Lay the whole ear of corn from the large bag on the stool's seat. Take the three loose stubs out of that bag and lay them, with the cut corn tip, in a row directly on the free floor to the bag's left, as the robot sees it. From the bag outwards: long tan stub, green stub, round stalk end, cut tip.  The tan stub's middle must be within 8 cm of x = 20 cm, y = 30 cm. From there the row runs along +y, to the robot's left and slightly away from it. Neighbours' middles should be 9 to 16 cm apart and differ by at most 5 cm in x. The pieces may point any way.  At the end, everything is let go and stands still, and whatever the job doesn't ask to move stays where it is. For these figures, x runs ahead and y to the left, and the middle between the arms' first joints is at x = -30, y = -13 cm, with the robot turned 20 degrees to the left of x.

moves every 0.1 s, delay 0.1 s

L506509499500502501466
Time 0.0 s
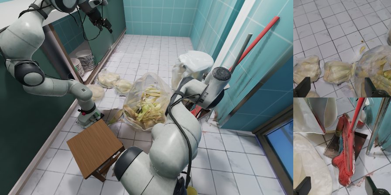C548 R592649380524588542585502448088e500603259 L430578473528586542586498448088e346587371

L512517497501504502466
L524535494502509505467
L535549492503513507481
L542563489503516508500
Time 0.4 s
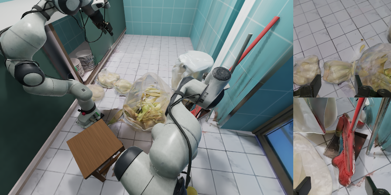C548 R592649380524588542585502448088e500603259 L434583473527587541583500445056e346587371

L545570488504517509500
L545573487504518510500
L545574487505519510500
L545572488505519510500
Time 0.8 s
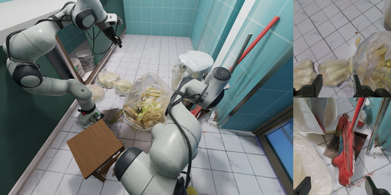C548 R592649380524588542585502448088e500603259 L448603469525589539573509432054e345587372

L546572490505519510500
L547571491504519511500
L548571492504519511500
L549570493505519511500
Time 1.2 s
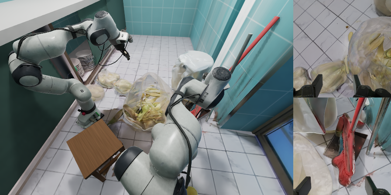C548 R592649380524588542585502448088e500603259 L462625465523590537558518421054e347585374

L550570493505519511500
L550570492505519511500
L551570492504520511500
L552570492504520511500
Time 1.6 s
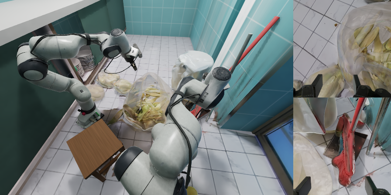C548 R592649380524588542585502448088e500603259 L476647462520591537541527413054e355581382

L552570492503520511500
L552571492503520511500
L553572494503519511500
L551572498503518510500
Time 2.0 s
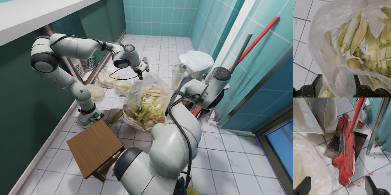C548 R592649380524588542585502448088e500603259 L489669458517591537518534408054e369577394

L551573501502517510500
L547576506501517509500
L544579509501517509500
L538577512501516508500
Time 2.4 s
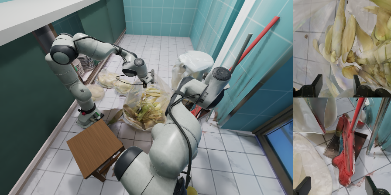C548 R592649380524588542585502448088e500603259 L499691457513592538496539408054e386578410

L532574513501514508500
L526558513500511505500
L521543512501508504500
L517522509501504501500
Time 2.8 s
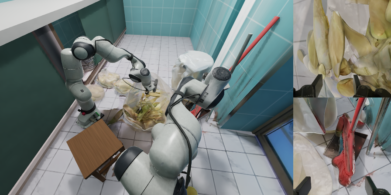C548 R592649380524588542585502448088e500603259 L505714460509593536478538410054e401585427

L514506506502502499500
L511495504503501498500
L509492504503501498500
L507492503503500498500
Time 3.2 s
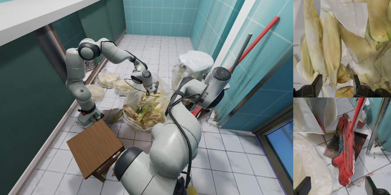C548 R592649380524588542585502448088e500603259 L507719461509593535475536410054e405588431

L506493504503500499500
L504494504
L502496503
L500497502
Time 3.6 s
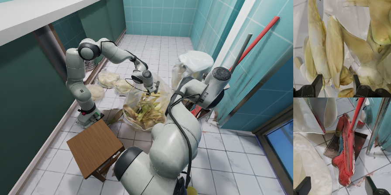C548 R592649380524588542585502448088e500603259 L509718461510592537475538411054e406588431

L498498501
L498499501
L498499501
L498499500
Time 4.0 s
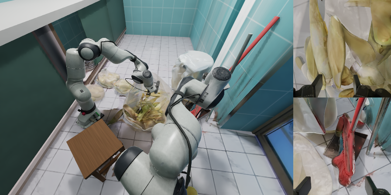C548 R592649380524588542585502448088e500603259 L509717462510592537476539411054e406588431

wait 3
L512501499
L525503498500501499500
L532510500
L535520501
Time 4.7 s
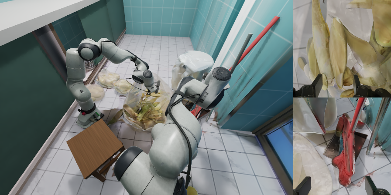C548 R592649380524588542585502448088e500603259 L511716462511592539475540412054e407589431

L528534505
L521544509497500501500
L515547511496500501500
L513546511496500501500
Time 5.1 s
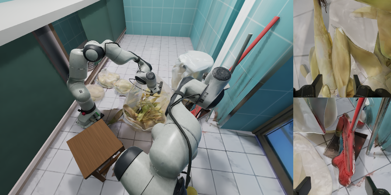C548 R592649380524588542585502448088e500603259 L517720463511591540475542413054e412593433

L513542509497500500500
L513538508497501499500
L513533505497501499500
L512529503497501499500
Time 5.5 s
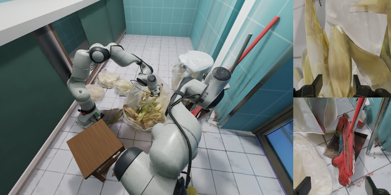C548 R592649380524588542585502448088e500603259 L518730467509591540475541412054e416598438

L510522501497500499500
L509517499497500499500
L509513498497501499500
L508511497497501498500
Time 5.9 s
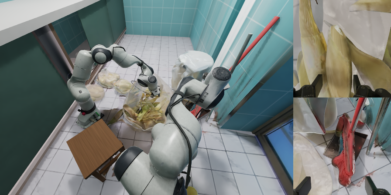C548 R592649380524588542585502448088e500603259 L519733469509591540475541412054e419601439

L507511497497501499500
L506512497
L505511498
L504509499
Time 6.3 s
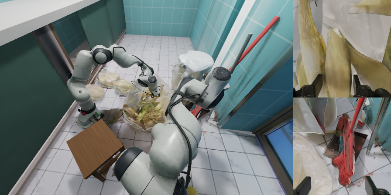C548 R592649380524588542585502448088e500603259 L520734468510592539475540412054e419601440

L503506500
L502502500
hold
hold
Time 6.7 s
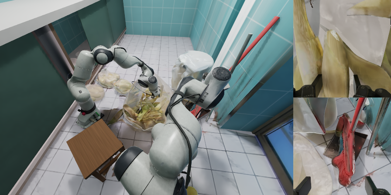C548 R592649380524588542585502448088e500603259 L521736468510592537475539411054e420603440

L500500500500501500460
L500500500500501500460
L500500500500500500460
L499500501500500500460
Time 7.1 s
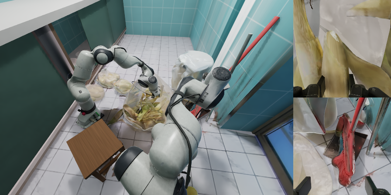C548 R592649380524588542585502448088e500603259 L521736468511592537475539411039e420603440

L499501501500500500463
L499501501500500500463
L499501501500500500463
L499500501
L499500501
L499500501
L499500501
L498493499
L497485497
L495475496
L494465494
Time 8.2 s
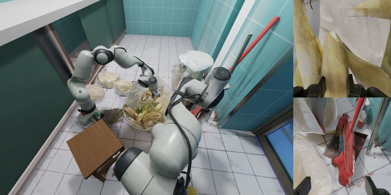C548 R592649380524588542585502448088e500603259 L521736468511592537475539411037e420603440

R493503508499496499474 L493449494501495500490
R486505516498491498474 L492435494502490500490
R471510532496483496475 L488426499503485501490
R460514546495476495492 L484423505504482502490
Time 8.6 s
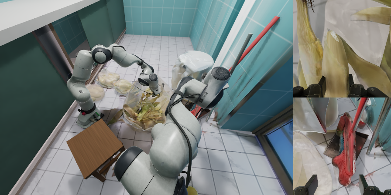C548 R591650381523588541587500451066e502602259 L522729467510593536479537410037e418600439

R451517558494471494500 L476435519504480502490
R447519563494469494500 L470450529503479501490
R446520565494468494500 L460468542502476501490
R447519565493467494500 L453480553501474501490
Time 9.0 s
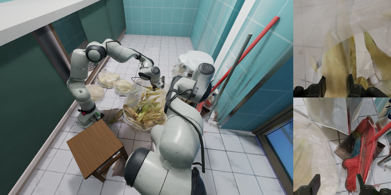C548 R577655395518589541597491476062e511597260 L518713474503591541493541409037e413594436

R450519565493467494500 L450488561501472501490
R452519565493467494500 L450490563501471500490
R456523566492468494500 L452495562501470500490
R458527566492468494500 L455501559501469500490
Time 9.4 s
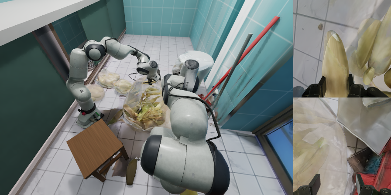C548 R562662411512591540598483509062e523587271 L505712496492590542515543411037e410594439

R462531565492468494500 L461512557501469500490
R464535565492468494500 L467523555501469500490
R468539564492468493500 L476536546500473500490
R471541564492468493500 L483544537500476499490
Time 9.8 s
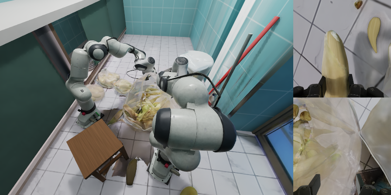C548 R551672427506593535589479541062e531578290 L491716517480589541538546420037e410597445

R475545564493468493500 L493545521499483499490
R479548563493468492500 L500541510499489499490
R483552563493468492500 L505530501500493499490
R485556562493468492500 L507519497501495499490
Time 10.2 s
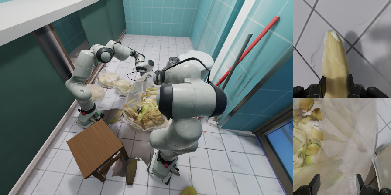C548 R543686442502596529569477569062e535576315 L486731526474589537549545425037e414607452

R488558562493468492500 L505509494502497499490
R489559562493467492500 L503503493502497499490
R490558560494468492500 L502501492502498499490
R489556559494469492500 L502500492
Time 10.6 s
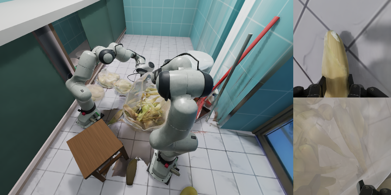C548 R539703457500598522542480589062e536581339 L486736526473589536550545426037e416610454

R490546550496475493500 L502500492
R492535542497480494500 L501500492
R495519529498488496500 L501500492
R498505518500493497500 L501500491
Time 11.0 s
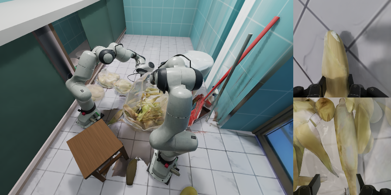C548 R536718469501599517519483597062e536590357 L486736526473589536550545426037e416610454

R499497510500496498500 L501500492
R499493505500497498500 L501500492
R499493503 L500500493
R499494501 L498500494
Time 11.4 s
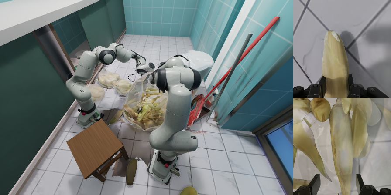C548 R536720472502598518515482597062e536593361 L487736526473589537551546428036e417610453

R499496500 L497500496
R500497499 L497500496
R500498499 L497500496
R501498499 L497500497
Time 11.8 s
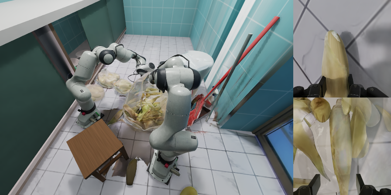C548 R536719473502598517513483598062e536593361 L487736525474589537552546428036e417610453

R501499499 L497500497
L497500498
L497500499
L498500499
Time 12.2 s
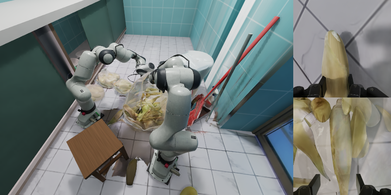C548 R536719473503599517513483598062e536593361 L487736524474589537552546427036e417609453

L498500500
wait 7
R501513505500498500500 L499499500499499501518
R503526511500496500500 L499499500500500501518
R503536513500496500500 L500499500500500500518
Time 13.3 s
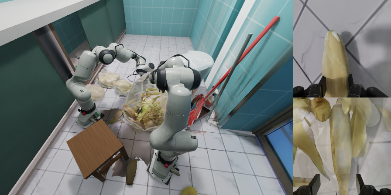C548 R536719472503599517512483598062e536593361 L486736524473589537552545428038e417609453

R503543517501497501500 L502499501500501500514
R503544521 L508489502
R502543522 L512481500
R502536519 L513467498
